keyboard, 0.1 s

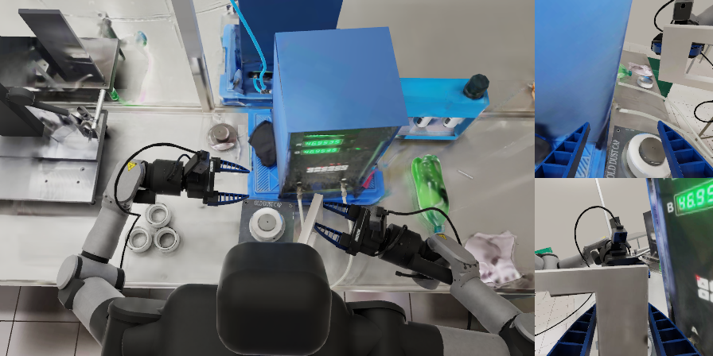R 124 997 268, -93 -6 37, 35 22 91, 50. L -57 1042 362, 99 16 -4, 0 -24 -97, 70. Camera 1268, 0 94 34, 100 0 0

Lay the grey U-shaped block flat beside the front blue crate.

R> a11 r2 i1 q2 j1 x15 L> d10 r4 s11 e1 l4
